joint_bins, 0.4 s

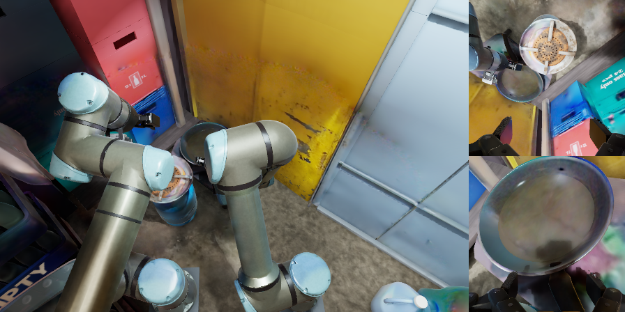R joints 106 -51 125 -198 -88 -149, 543 94 264, 52 17 -84, -16 -94 -30, 80. L joints 72 -127 111 -103 -82 -15, 375 266 740, 49 -1 -87, 0 100 -1, 88. Camera -164 16 1366, 56 -3 -83, -5 -100 0

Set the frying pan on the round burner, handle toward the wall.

125 144 145 69 125 66 232 128 128 128 128 128 128 255
